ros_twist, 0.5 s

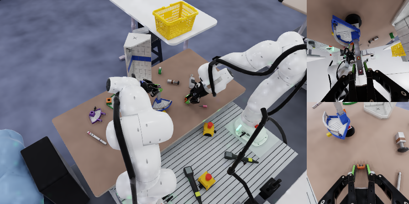R 345 -175 19, 43 48 -77, 75 -66 0, 41. L 426 13 189, -13 -85 -50, 99 -16 2, 34. Camera -274 578 1171, 50 -38 -78, -60 -80 0

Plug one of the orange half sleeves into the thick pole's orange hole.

right_twist: {linear: {x: 0.001, y: 0.000, z: 0.001}, angular: {x: 0.01, y: 0.00, z: 0.00}}
right_gripper: {position: 0.000}
left_twist: {linear: {x: 0.001, y: 0.001, z: 0.000}, angular: {x: 0.00, y: 0.00, z: 0.00}}
left_gripper: {position: 0.000}
